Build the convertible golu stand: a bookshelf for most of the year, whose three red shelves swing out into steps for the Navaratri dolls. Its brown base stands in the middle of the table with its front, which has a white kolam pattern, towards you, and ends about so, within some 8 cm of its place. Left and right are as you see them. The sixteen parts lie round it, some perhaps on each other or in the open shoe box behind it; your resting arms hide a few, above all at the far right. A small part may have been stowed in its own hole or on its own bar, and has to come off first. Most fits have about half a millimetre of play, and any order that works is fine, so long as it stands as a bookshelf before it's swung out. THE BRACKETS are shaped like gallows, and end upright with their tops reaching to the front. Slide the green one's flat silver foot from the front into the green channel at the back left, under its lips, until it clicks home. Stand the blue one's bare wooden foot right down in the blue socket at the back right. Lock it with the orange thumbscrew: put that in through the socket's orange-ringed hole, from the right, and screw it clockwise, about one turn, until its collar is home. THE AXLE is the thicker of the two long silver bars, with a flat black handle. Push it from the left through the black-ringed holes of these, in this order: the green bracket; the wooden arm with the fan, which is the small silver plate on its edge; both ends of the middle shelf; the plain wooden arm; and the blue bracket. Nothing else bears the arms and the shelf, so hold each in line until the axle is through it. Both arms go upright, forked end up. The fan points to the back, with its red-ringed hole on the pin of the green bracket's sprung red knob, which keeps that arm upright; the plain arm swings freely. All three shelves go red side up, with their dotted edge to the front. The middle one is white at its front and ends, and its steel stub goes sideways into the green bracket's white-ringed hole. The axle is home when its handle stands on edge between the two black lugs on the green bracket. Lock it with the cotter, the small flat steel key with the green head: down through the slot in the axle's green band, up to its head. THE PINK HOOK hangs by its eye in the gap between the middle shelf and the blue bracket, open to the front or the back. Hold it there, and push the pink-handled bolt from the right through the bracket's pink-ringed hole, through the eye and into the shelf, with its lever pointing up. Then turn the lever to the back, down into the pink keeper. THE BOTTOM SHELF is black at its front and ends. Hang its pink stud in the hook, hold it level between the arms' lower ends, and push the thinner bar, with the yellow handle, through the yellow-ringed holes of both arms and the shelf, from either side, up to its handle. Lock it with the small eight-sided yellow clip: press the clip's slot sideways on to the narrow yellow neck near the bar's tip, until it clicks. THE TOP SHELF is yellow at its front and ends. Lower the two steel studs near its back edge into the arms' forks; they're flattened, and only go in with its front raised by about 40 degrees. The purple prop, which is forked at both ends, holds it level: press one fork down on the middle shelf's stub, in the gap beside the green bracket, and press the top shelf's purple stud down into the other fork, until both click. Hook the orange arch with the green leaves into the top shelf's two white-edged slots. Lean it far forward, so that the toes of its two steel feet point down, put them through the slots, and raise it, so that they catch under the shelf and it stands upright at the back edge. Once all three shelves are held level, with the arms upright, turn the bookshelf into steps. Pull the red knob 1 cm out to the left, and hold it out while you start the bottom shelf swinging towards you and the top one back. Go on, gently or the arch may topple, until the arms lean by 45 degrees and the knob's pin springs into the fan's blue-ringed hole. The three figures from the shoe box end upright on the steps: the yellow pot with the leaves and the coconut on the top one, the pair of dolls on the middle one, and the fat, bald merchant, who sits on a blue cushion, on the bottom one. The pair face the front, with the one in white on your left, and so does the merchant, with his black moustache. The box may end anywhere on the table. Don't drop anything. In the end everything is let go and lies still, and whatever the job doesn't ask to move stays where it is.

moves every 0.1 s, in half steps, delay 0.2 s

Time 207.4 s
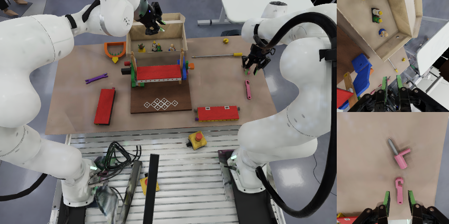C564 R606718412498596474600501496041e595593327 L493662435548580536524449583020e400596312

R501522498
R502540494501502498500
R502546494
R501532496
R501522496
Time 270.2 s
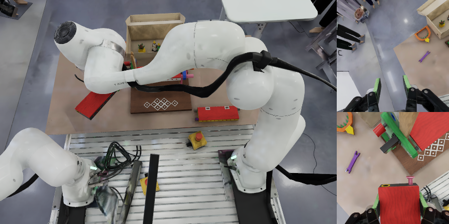C564 R440676368507598517585503448073e552606332 L382593380474572564585549479047e353614250

R546468507499518502490
R562446510497520503490
R541460501499512502490
R538480508497512500490
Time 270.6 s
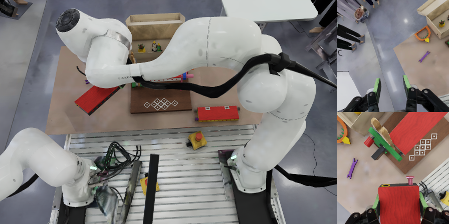C564 R447668368508599515578504438073e557602328 L382593380474572564585549479047e353614250

R548486524497516500490
R562470531497516503490
R545472514499510502490
R534486510499508502490
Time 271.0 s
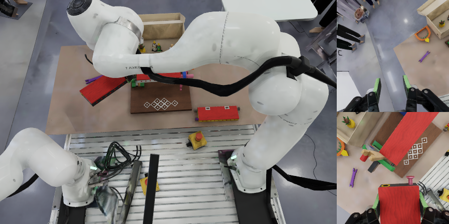C564 R456662372508599513571503430073e564598325 L382593380474572564585549479047e353614250

R528492516498508499490
R533486517500508500490
R526484506500506500490
R523490504499506502490
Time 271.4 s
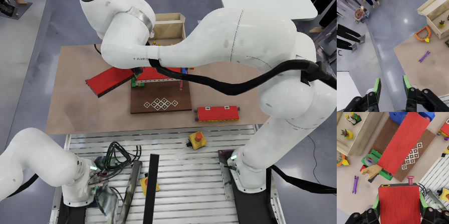C564 R463659376508599511566503425073e569595322 L382593380474572564585549479047e353614250

R518492507
R516494506500504500490
R513494503
R516494503500504500490
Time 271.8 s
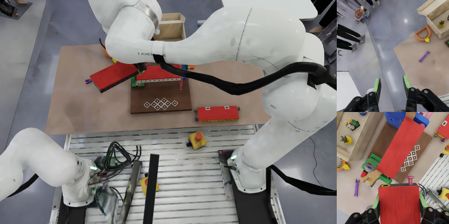C564 R467657377508599510563503422073e571594320 L382593380474572564585549479047e353614250

R515490504
R512494502
R507496498
R505498497
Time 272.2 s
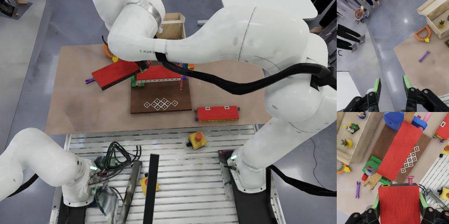C564 R469656379508599510561503421073e572594319 L382593380474572564585549479047e353614250

R504498498
R503498497
R503498497
R503498497
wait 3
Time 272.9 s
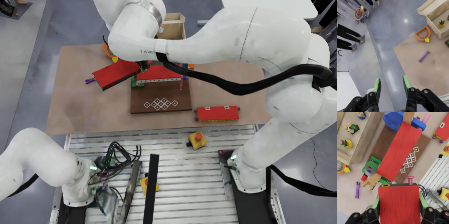C564 R470656378508599510561503421073e572594319 L382593380474572564585549479047e353614250

hold
L517512480501502508500
L535522459503502518500
L543530445505500522500
L538528448506500521500
L535528451505502519500
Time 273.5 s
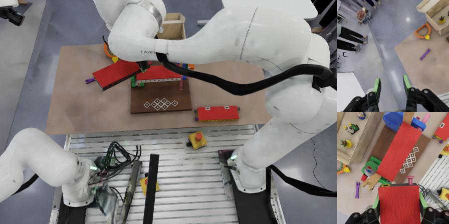C564 R470656378508599510561503421073e572594319 L387596375469569565580556479047e353617247

L537528450505502522500
L538526448505500522500
L540526452506500521500
L538526451505500519500
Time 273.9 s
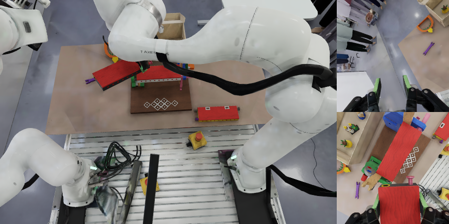C564 R470656378508599510561503421073e572594319 L395602364460561568570569479047e354622240

L538526448505502519500
L539526447505502519500
L541526448506502521500
L539528450506502521500
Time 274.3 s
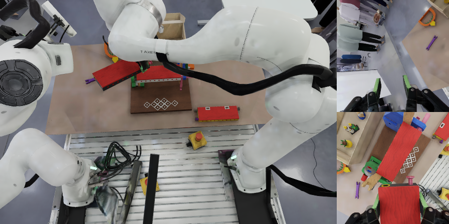C564 R470656378508599510561503421073e572594319 L403607354452552571558579481047e355626236

L541528448505502519500
L539526447505502519500
L541526448505502519500
L541526448505502519500
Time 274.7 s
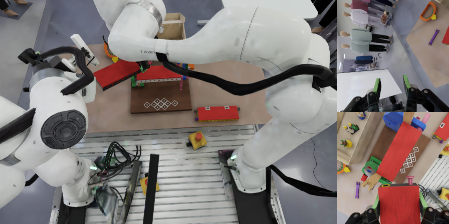C564 R470656378508599510561503421073e572594319 L412613344446541573545588483047e356629233

L541526448505502519500
L547528456505502522500
L552534465505502525500
L547532474505502522500
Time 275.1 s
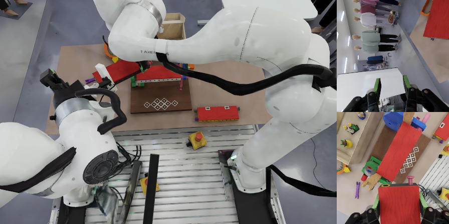C564 R470656378508599510561503421073e572594319 L420618334442530576530594486047e358631231

L549532491506500521500
L555534506506502521500
L557538516506502521500
L555534522505502519500
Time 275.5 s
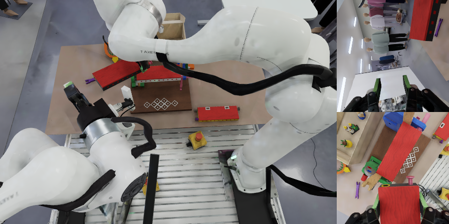C564 R470656378508599510561503421073e572594319 L430625330439517577513598489047e364628230

L552530525505502519500
L555532531506502518500
L557534532504502514500
L557534529504502511500
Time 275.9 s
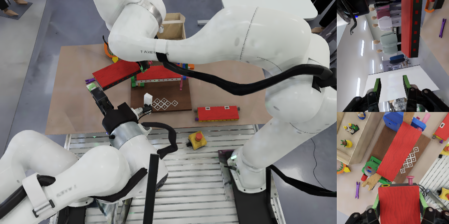C564 R470656378508599510561503421073e572594319 L441633335438505579498600492047e375623231

L555532528502502510500
L554534529502502507500
L558534530
L554530526503500503500
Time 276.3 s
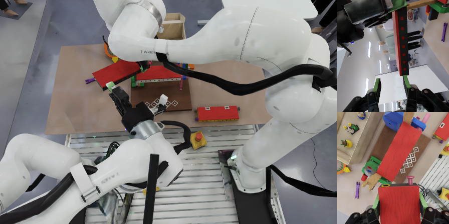C564 R470656378508599510561503421073e572594319 L451641342439499579489599493047e389619233

L537518515
L529514512
L528512507
L528516510
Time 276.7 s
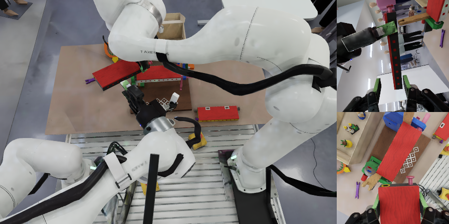C564 R470656378508599510561503421073e572594319 L460647347439497579487599494047e402617235

L524514512
L520510507
L517506501
L516506503
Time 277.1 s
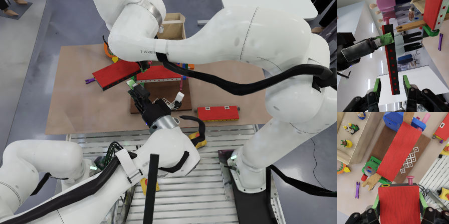C564 R470656378508599510561503421073e572594319 L464650350439497579487599494047e407617237

L515506504
L515508504
L513506503
L510502501
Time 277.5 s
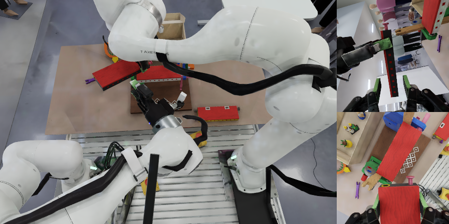C564 R470656378508599510561503421073e572594319 L466652351439497579487599494047e410618237

L507498498
L505498497
L505498497
L504498498
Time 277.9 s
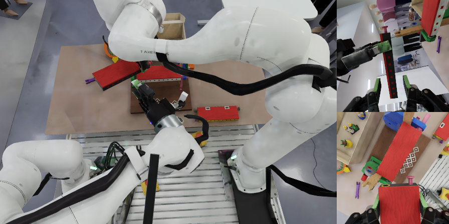C564 R470656378508599510561503421073e572594319 L467652352439497579487599494047e412618238

L504498498
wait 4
Le493478520
Le490458544
Le488446561
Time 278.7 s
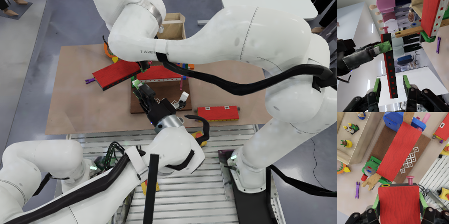C564 R470656378508599510561503421073e572594319 L468652351439497579488599495047e411617239

Le490450562
Le493456562
L501502496e491452573
Le491448586
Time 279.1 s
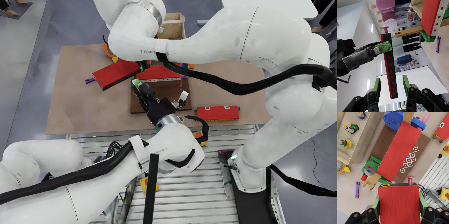C564 R470656378508599510561503421073e572594319 L468652352439497579488599494047e410609248

L500500503e493450593
L502498501e494458591
Le494462591
Le496466596
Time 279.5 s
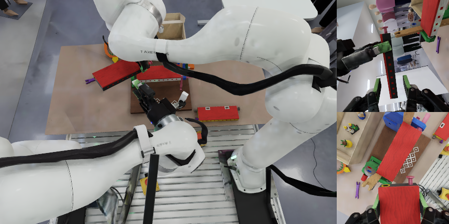C564 R470656378508599510561503421073e572594319 L467652352439497579488599494047e409602260

Le498470602
Le499474604
hold
hold
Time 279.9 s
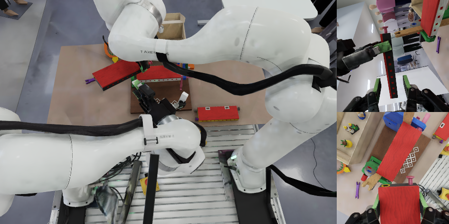C564 R470656378508599510561503421073e572594319 L468652351439497579487599494047e409598272

hold
hold
hold
hold
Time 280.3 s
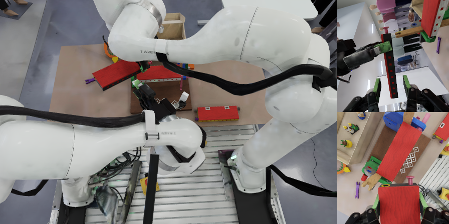C564 R470656378508599510561503421073e572594319 L468652351439497579487599495047e409596278

hold
hold
hold
hold
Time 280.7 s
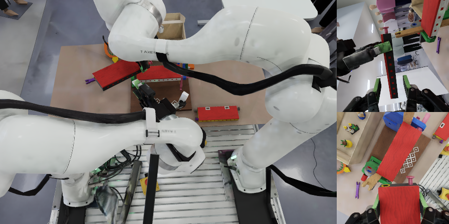C564 R470656378508599510561503421073e572594319 L468652351439497579488599494047e409596281

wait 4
L483498520
L469498537
L469502537498500499500
L478498526
L483492514
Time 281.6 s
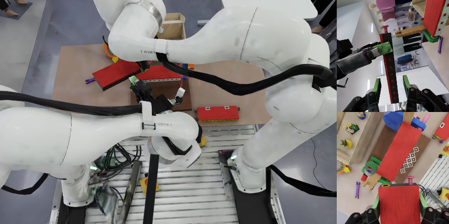C564 R470656378508599510561503421073e572594319 L464652356438497579488599494047e407595282

L479498519
L483502520
L490498512
L494496508
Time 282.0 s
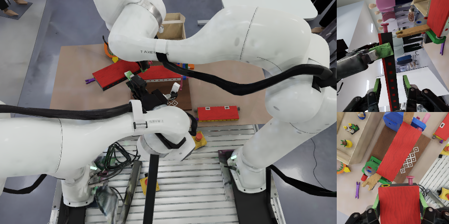C564 R470656378508599510561503421073e572594319 L460652361439497579489599494047e404595276

L492498509
L491498511
L490498512
L492496509
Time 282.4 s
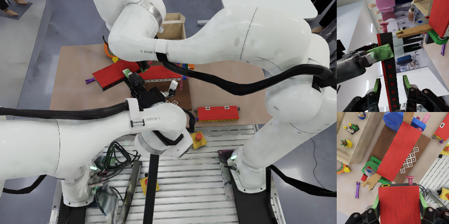C564 R470656378508599510561503421073e572594319 L458652363439498579489599494047e402596275

L496498505501502498460
L500498500501502498460
L498498499500502500460
L498498499500500500465
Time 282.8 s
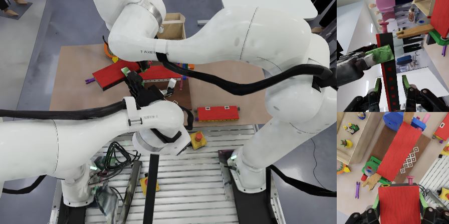C564 R470656378508599510561503421073e572594319 L457651364439498579489599495040e402596273

L498500499500500500474
L500500500500500500474
L500500500500500500474
hold
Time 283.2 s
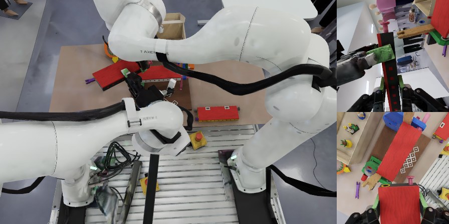C564 R470656378508599510561503421073e572594319 L457651364439497579489599495026e401596273

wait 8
R500500500
R500500500500500500514
R500500500500500500510
R500500500500500500510
R500500500500500500505
hold
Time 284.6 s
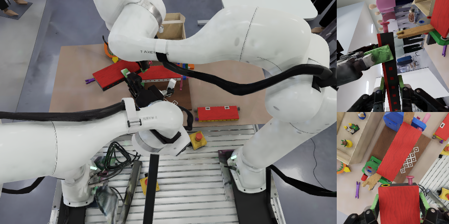C564 R470656378508599510561503421080e572594319 L457651364439497579489599494026e401596273

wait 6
R498470499
R497440497
R498448496
R521480515492486501500
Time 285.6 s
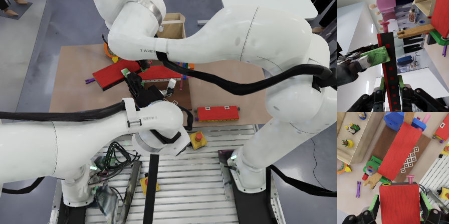C564 R470652378507599510561504421083e572594319 L457651364439497579489599495026e401596273

R543504539486474504500
R539496535488482505500
R533498520491484505500 L512524486500506497490
R528510513490480502500 L524548471498512496490
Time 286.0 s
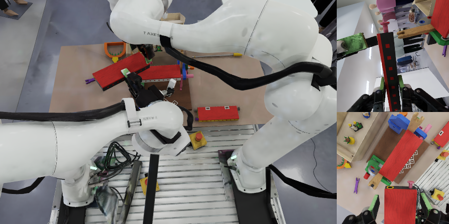C564 R475648383505600505569500428083e573593319 L457651364439497579489599495026e401596273

R546510533488480505500 L529560462498514496490
R544508534488478505495 L525556466498512496490
R539508528488476505495 L526554469497510495490
R541508529489478504500 L526556469498510496490
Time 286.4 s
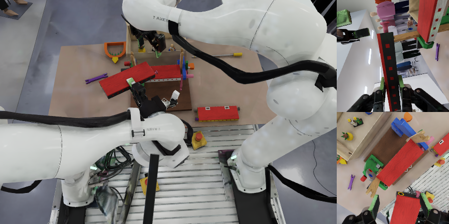C564 R482649389502600498579497438082e576593319 L462660359446499584491599495026e403595276

R549508535488476505500 L522546474500510497490
R550510537485472506500 L520540483498510496490e526498581
R538508529488480505500 L512526492497506497490
R537508531489480507500 L513526487498506499490
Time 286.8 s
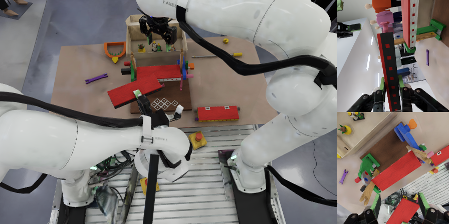C564 R491651396500599490589495454078e578593321 L467670353453502588493600494026e407595286

R541508532489474507500 L516530487500506497490e537518609
R542506530489480504500 L516528487500506497490e534518596
R536508532489482507494 L517542498498508496490
R532506527492478509494 L527554505498514496490
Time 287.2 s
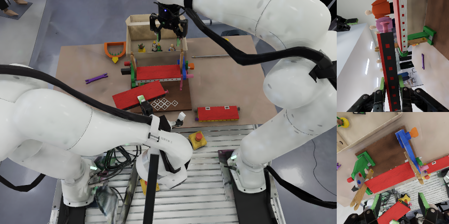C564 R500653403498598481595496469078e579593324 L470676350458503591494600494026e412596300

R544506534493480512495 L532560496500518497490
R546508536493480512500 L527562515498514496490
R538508532494478513500 L527560533498512496490
R540506533496480515500 L529556534498512496490
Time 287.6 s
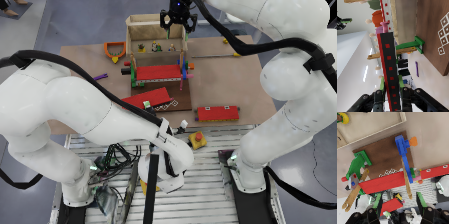C564 R508655410495597476599501484071e580594328 L476686350467505594496600493026e419601314

R544506534494480516500 L526558532498514496490
R543508533496480517500 L527556536498514496490
R538508532497482516500 L525554539498514496490
R540508533497482516494 L523556538498512496490
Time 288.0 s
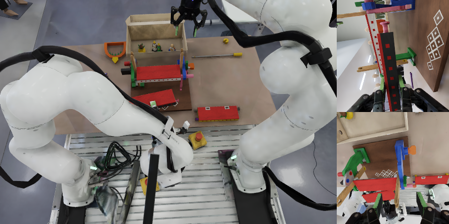C564 R517657417488595471599512499071e581595331 L481698357476507597499600492026e425607322

R540508533496480517494 L526556537498514496490
R539508535494480516495 L525554536498512496490
R543508539496478517500 L515534520498508496490
R546506541496476520500 L505510504
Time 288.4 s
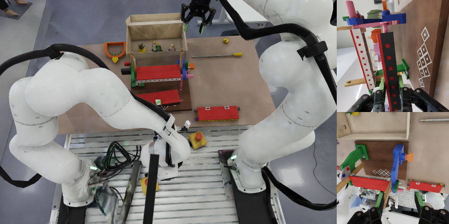C564 R526659425481593467596524512065e583596336 L486709365486509599501600491026e427611328

R538504532497482516500 L503494497
R541508532497482516500
R540510533497476519500
R540508530497484516500
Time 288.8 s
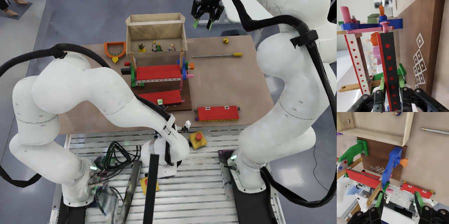C564 R535661433475589462590535525065e585600344 L488712366489509599502600491026e428613330

R543522523502486517494
R538530508510482519494
R537532505509488518495
R542534509510488519500
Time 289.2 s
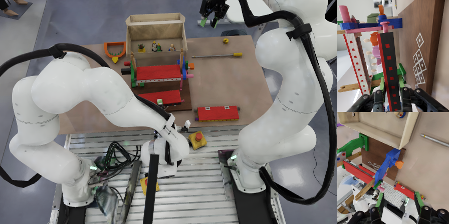C564 R544665438470586459581546537062e587603350 L488712366488509599502600491026e428613330

R541536511513484522500
R536532507512488517500
R542534506510488519500
R541534511513484522500
